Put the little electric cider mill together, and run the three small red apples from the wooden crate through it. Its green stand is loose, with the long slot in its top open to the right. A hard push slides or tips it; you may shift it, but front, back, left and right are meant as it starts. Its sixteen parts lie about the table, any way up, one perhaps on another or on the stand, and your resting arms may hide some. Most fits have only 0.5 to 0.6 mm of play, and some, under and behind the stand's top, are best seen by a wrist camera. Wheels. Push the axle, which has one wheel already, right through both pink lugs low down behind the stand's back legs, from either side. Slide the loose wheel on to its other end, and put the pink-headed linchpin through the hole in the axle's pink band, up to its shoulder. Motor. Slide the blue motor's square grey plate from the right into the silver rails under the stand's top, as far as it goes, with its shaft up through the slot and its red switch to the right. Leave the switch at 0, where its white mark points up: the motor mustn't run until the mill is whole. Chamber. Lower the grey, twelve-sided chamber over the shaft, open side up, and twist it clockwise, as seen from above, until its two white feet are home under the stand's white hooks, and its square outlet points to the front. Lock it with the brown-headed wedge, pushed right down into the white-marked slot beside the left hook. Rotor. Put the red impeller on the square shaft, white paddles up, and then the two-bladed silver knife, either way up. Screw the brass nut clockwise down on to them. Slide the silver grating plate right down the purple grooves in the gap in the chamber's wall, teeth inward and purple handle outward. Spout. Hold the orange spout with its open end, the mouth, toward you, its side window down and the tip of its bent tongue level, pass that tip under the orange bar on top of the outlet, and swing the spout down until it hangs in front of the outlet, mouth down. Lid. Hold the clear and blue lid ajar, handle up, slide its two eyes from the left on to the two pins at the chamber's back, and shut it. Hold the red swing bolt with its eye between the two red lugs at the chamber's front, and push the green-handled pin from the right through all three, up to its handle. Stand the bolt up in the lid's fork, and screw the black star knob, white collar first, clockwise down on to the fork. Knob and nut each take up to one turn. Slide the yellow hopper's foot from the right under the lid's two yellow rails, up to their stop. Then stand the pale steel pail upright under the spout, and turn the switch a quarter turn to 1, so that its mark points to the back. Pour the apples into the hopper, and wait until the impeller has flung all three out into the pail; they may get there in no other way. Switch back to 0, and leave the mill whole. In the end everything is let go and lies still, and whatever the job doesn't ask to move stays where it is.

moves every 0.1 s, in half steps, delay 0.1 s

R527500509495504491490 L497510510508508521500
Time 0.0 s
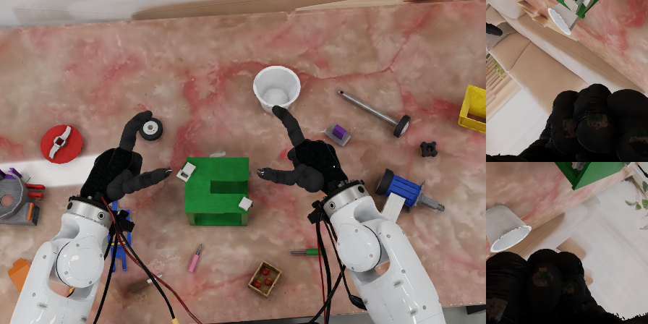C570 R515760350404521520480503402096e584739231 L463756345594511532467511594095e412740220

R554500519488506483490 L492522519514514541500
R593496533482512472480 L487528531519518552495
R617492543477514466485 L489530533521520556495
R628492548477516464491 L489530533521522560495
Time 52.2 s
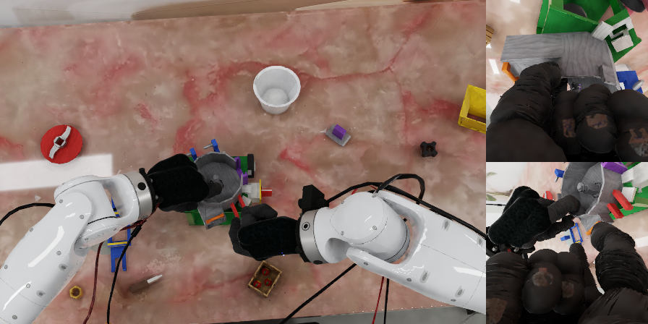C570 R503746313484585550595499532022e615701261 L482765327542587473558498581001e397727246

L492502503498514502500
L491502505498514502500
L491502505500516500500
L491502505500516500500
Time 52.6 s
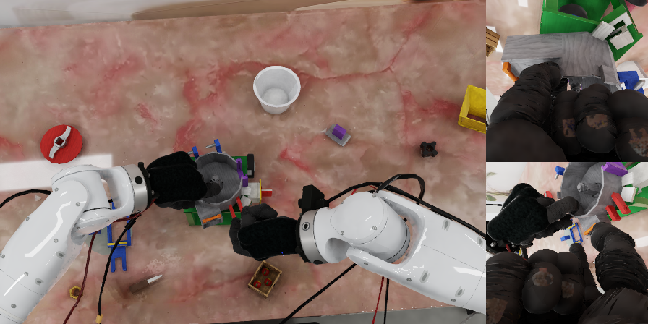C570 R503746313484585550595499532022e615701261 L481765327539587468566498575001e397726249

L491502507500514502500
L491502507500514502500
L491502507500514500500
L493502507500514500500e493476530
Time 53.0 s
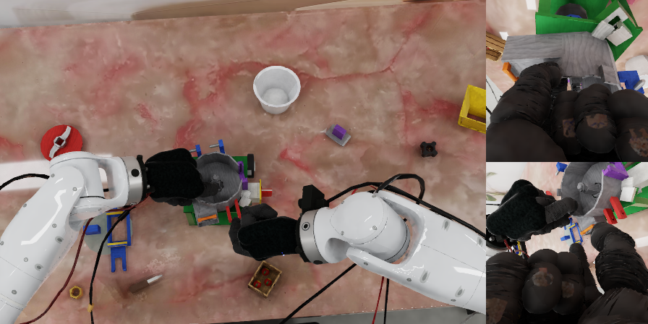C570 R503746313484585550595499532022e615701261 L480765328535587464574498567001e398724253

L493502507500514502500e491470531
L489502507500514504500
L489500507500514502500
L491500507500514502500
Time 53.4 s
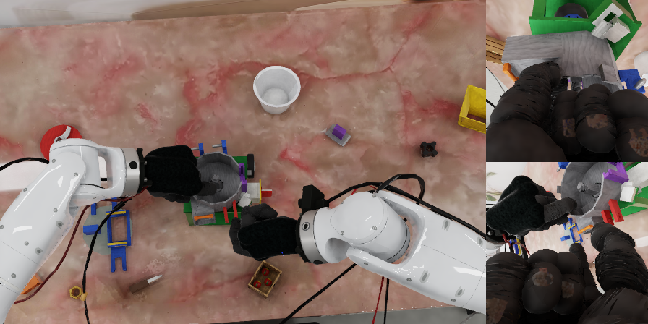C570 R503746313484585550595499532022e615701261 L479765329531587461581498559001e397720258

L493502507500514502500e497470532
L493500507500516500500e495464536
L491502507500510502500
L493502505
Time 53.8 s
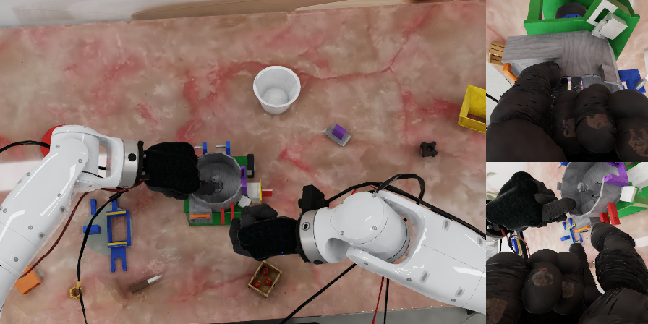C570 R503746313484585550595499532022e615701261 L479765330527586458586498551001e398716263

hold
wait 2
L498500502500500502514
L498500502500500502508
hold
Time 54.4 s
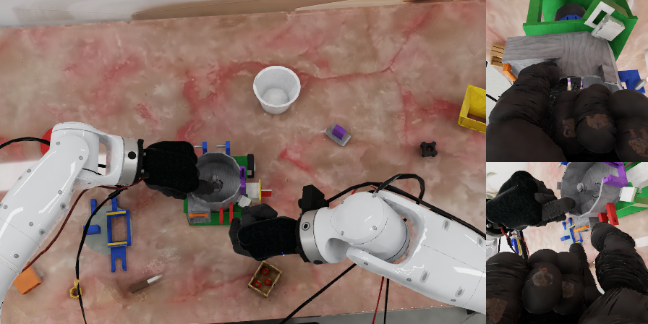C570 R503746313484585550595499532022e615701261 L478765330526587457587499550004e398716264

hold
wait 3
L498500504502500500507
L497500508502500500507
L495488508500498500505
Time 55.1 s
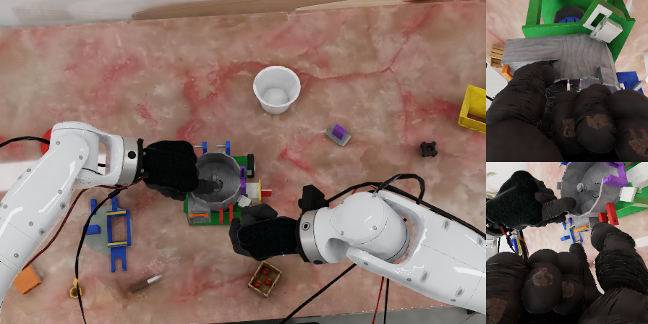C570 R503746313484585550595499532022e615701261 L478765330526587458587499550009e398715264

L497474506e481462514
L494458503502502500500e472450516
L490450501504506502500
L485462491512514497500
